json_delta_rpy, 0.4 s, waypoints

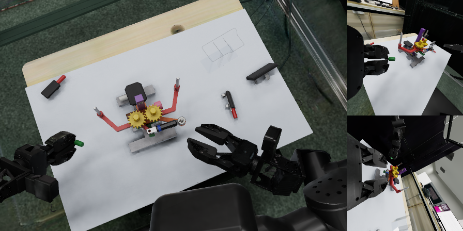R 289 -97 166, 77 61 -18, 48 -75 -46, 38. L 414 222 115, 30 -65 -70, -66 38 -64, 5. Camera 131 40 1046, 25 -12 -96, -39 -92 1

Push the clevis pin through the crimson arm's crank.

{"right": {"position": {"x": 14.0, "y": -0.9, "z": 47.5}, "rotation": {"roll": -22.6, "pitch": -10.6, "yaw": 8.4}}, "left": {"position": {"x": 4.3, "y": -55.6, "z": 44.6}, "rotation": {"roll": -16.1, "pitch": -0.6, "yaw": 19.9}, "grip": 0.00}}
